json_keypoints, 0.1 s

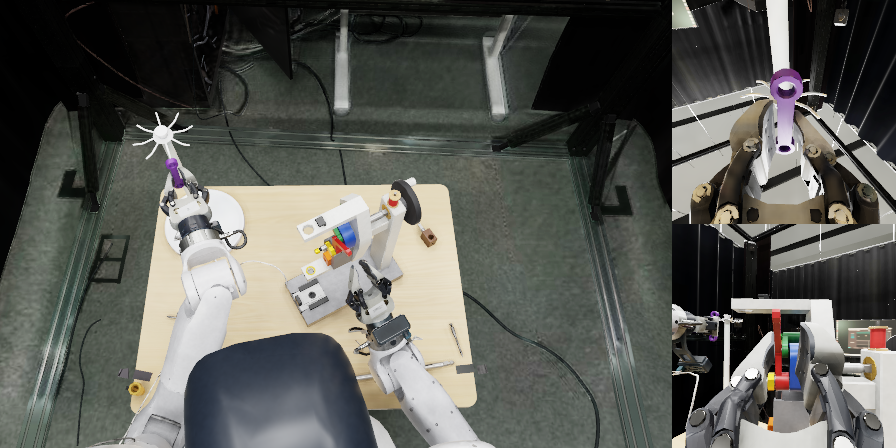R 382 -113 340, 62 34 71, 47 -88 1, 18. L 559 242 380, 92 39 2, -39 92 2, 14. Camera 17 -44 1255, 44 -3 -90, -1 -100 2
{"right": {"points": [307.8, -153.6, 254.4, 372.7, -96.1, 339.6, 390.6, -130.0, 340.1]}, "left": {"points": [448.7, 195.6, 377.4, 552.6, 257.8, 379.9, 565.9, 226.2, 379.3]}}

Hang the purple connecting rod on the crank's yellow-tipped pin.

{"right": {"points": [302.8, -164.5, 252.1, 369.9, -104.8, 334.1, 388.5, -139.1, 334.6]}, "left": {"points": [427.7, 178.9, 367.9, 534.5, 232.7, 382.2, 542.2, 214.4, 380.0]}}
